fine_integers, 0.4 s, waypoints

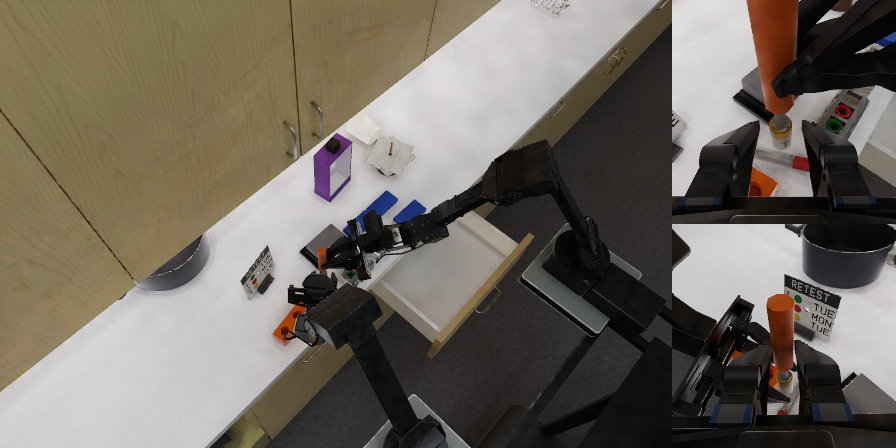R 426 103 170, 56 76 -33, 80 -60 -2, 19. L 427 108 94, 56 -71 -43, -78 -62 0, 39. Camera 29 487 1264, 35 -37 -86, -71 -70 1
42585,10331,16992,-19811,-9705,-13830,1876,42726,10755,9396,20955,-10077,13203,3904

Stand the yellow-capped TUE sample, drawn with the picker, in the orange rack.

42616,10285,17053,-19884,-9662,-13882,672,42748,10789,9401,20968,-10127,13119,1084
